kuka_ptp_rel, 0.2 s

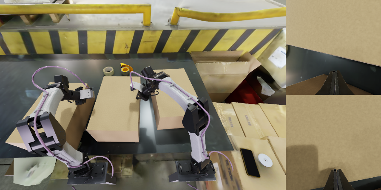R joints 33 120 115 -60 -26 -37, 376 20 221, 9 57 -81, 97 -22 -5, 0. L joints 18 96 82 -55 38 99, 388 327 219, 45 -49 -74, -89 -15 -43, 0. Camera -98 -6 839, 63 -1 -78, -2 -100 0

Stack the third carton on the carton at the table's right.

R: PTP_REL {A1 -1.79, A2 0.18, A3 0.46, A4 -1.70, A5 -0.97, A6 -3.42}
